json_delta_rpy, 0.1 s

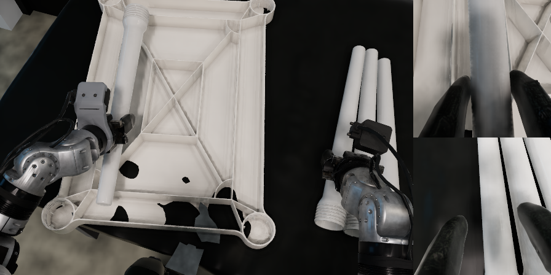R 407 -179 83, 64 5 -77, 11 -99 3, 47. L 338 233 75, 71 7 -70, 27 -94 19, 32. Camera 89 -38 714, 39 15 -91, 35 -94 0

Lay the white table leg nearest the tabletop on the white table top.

{"right": {"position": {"x": 0.9, "y": -0.9, "z": -1.9}, "rotation": {"roll": 0.3, "pitch": 0.4, "yaw": -0.6}, "grip": 0.65}, "left": {"position": {"x": -0.2, "y": -0.1, "z": -2.9}, "grip": 0.00}}
